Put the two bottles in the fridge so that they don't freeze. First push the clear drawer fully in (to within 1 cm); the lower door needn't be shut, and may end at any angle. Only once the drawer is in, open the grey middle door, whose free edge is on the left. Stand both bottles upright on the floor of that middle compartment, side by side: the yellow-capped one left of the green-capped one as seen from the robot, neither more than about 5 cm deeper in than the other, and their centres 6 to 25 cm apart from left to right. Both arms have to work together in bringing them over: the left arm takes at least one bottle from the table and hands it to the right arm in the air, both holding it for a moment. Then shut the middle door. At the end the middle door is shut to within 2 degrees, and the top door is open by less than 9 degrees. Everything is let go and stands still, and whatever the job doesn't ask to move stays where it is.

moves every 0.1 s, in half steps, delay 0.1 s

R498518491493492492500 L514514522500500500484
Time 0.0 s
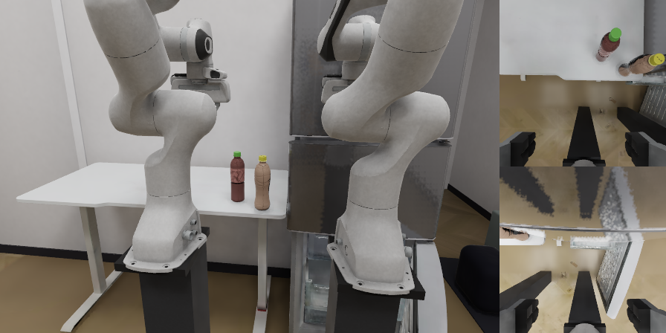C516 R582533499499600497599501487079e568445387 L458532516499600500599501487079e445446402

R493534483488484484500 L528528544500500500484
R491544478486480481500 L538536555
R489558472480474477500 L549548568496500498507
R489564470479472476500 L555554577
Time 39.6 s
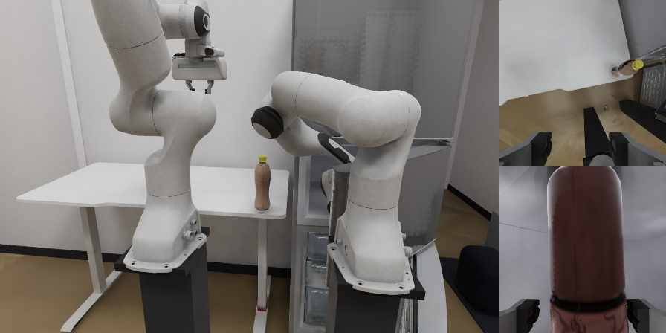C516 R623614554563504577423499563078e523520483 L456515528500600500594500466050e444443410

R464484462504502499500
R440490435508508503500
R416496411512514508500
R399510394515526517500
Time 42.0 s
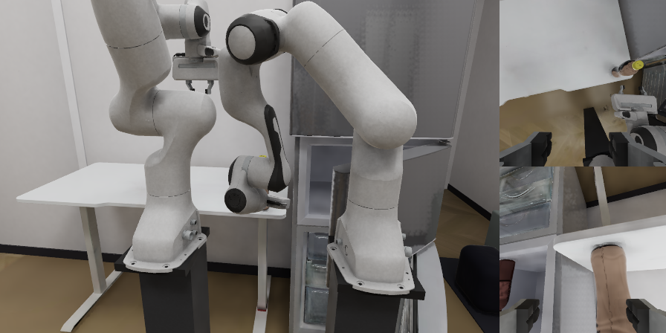C516 R515608517533532589407496536078e509477444 L456515528500600500594500466050e444443410

R468490536512478487500
R486498515509488489500
R493498504506492492500
R494496500506492492500
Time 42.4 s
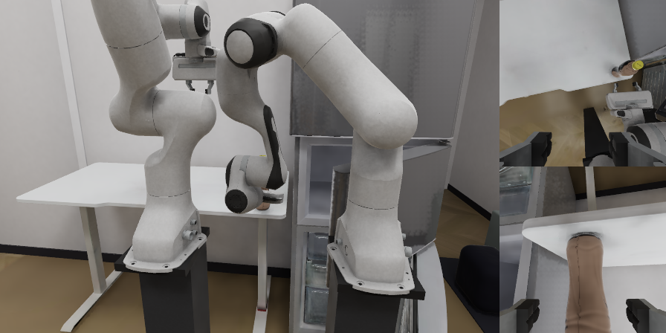C516 R509607523526528593404498527078e507479444 L456515528500600500594500466050e444443410

R493494498506494492500
R495494497505494493500
R497496497
hold
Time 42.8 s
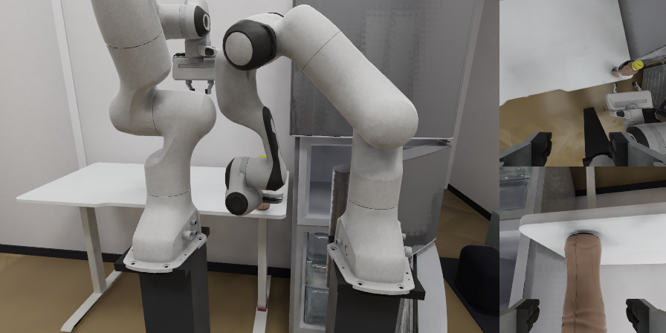C516 R508606523524525594403500524078e507479443 L456515528500600500594500466050e444443410

hold
R504498499
R504498499
hold
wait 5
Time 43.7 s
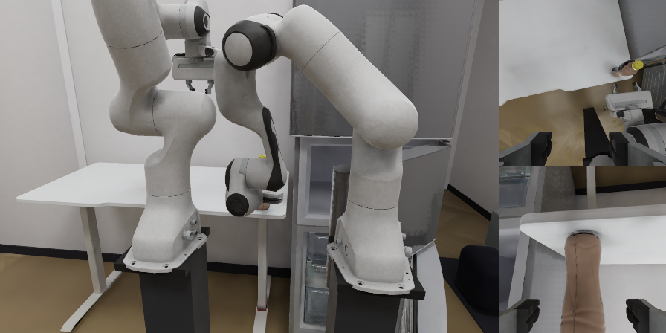C516 R509606523523524594403501524078e507480443 L456515528500600500594500466050e444443410

hold
R507504526503502500500
R512512550507500499500
R517520573511500498500
R517530589513500499500
R513536584513500499500
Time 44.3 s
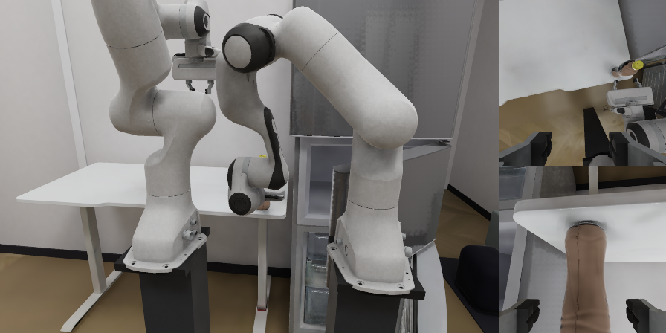C516 R512605530524521595403502524078e506482445 L456515528500600500594500466050e444443410

R509538577511500501500
R503536558510500502500
R497530545505500503500
R494524529
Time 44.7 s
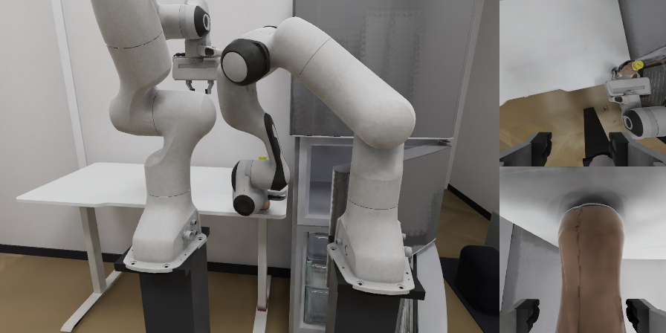C516 R514608539525517595403502525078e505487450 L456515528500600500594500466050e444443410

R492518518
R492516512
R492516509
R494516508501498504460
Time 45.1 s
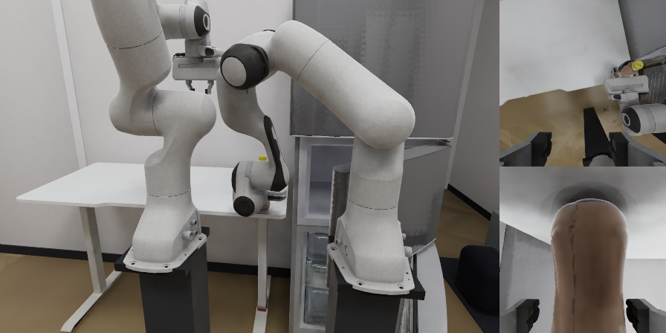C516 R514609540525516596403502525078e505489451 L456515528500600500594500466050e444443410

R494516508501498504460
R495514507501498502460
R497514505500500503460
R497514505500500503460
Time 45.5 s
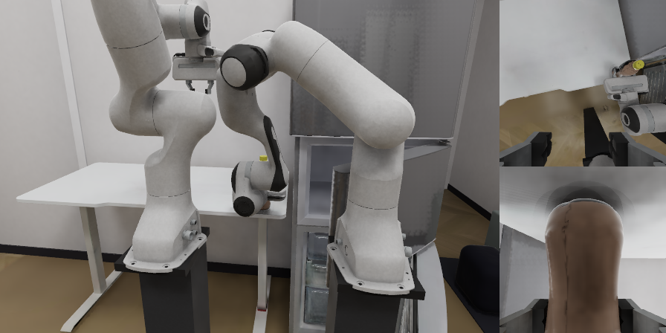C516 R513609541524516596403501524056e505489451 L456515528500600500594500466050e444443410

R497514505500500503460
R497502505
R498490504
R497472503
R497454503
R497454503
R496456501
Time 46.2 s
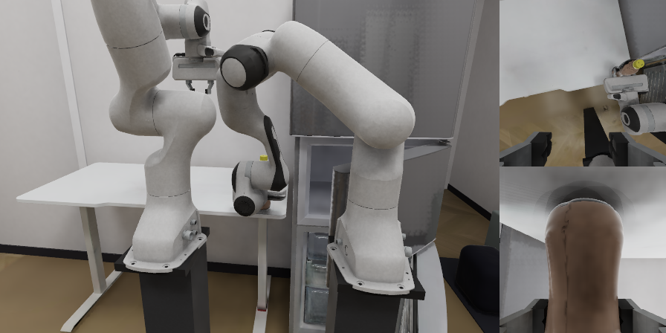C516 R514608541524516596403501524055e505489451 L456515528500600500594500466050e444443410

R495460497
R496464493
R496464493
R496464493
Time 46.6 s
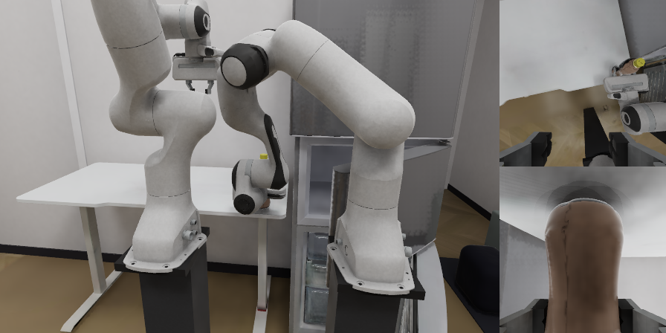C516 R513607542524516596403501524055e505488451 L456515528500600500594500466050e444443410

R498466494
R499474493
R500484494
R503494497
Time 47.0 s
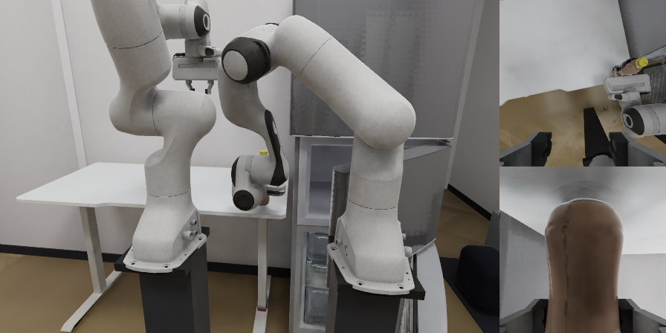C516 R513603541524516596403499524055e506485449 L456515528500600500594500466050e444443410

hold
R500504503
R498506504
R498506504
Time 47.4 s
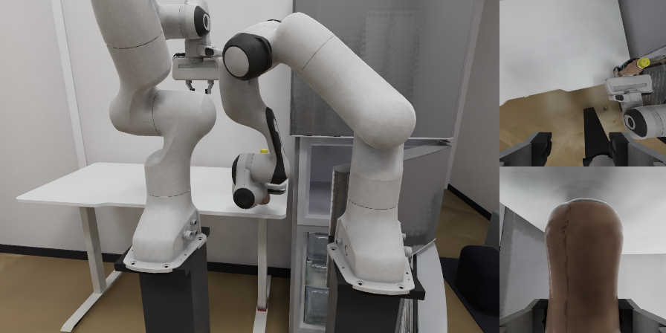C516 R513602541524517596403500524055e507483449 L456515528500600500594500466050e444443410

R498506504
R526498496500510500490
R555492487500520500490
R565490483500524500490
R582488476500532500490
R590484472501536502490
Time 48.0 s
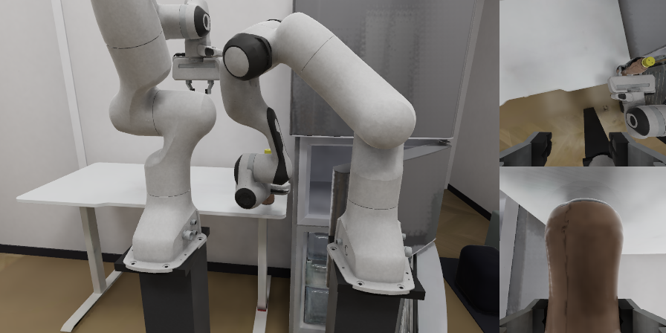C516 R520602539531516594405501532055e507483449 L456515528500600500594500466050e444443410

R599480467500540503490
R574482475501530502490
R575484474501530502490
R580488470501532502490
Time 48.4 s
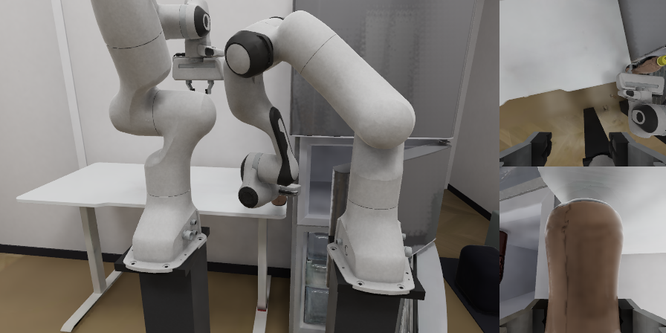C516 R532602536544517588411500545055e509482451 L456515528500600500594500466050e444443410

R593492466503536500490
R576492471502530499490
R578498471502528499490
R581502468503528500490
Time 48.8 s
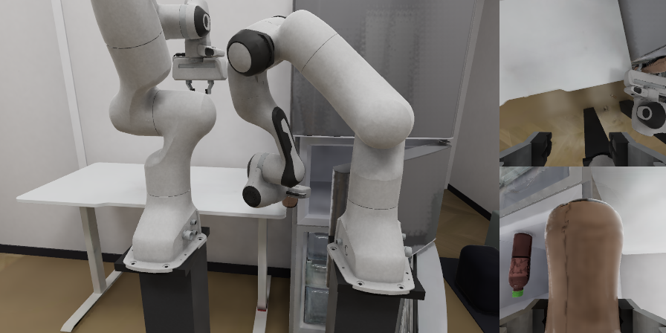C516 R542602532555517582417501556055e510481452 L456515528500600500594500466050e444443410

R590506463503532500490
R576506468503526500490
R579512468504526502490
R581520468504526502490
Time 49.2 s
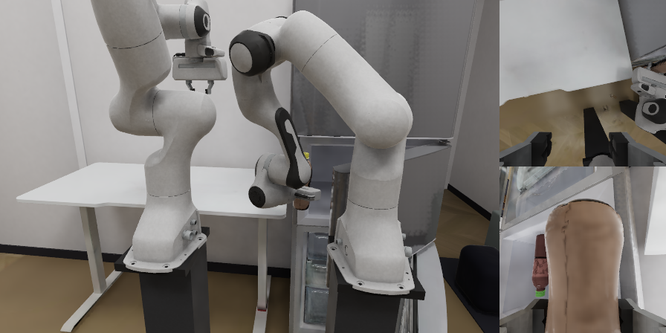C516 R554603528565518574425502566055e512481455 L456515528500600500594500466050e444443410

R590526463504528502490
R576526471504524502490
R580530473506522500490
R584532477507522502490
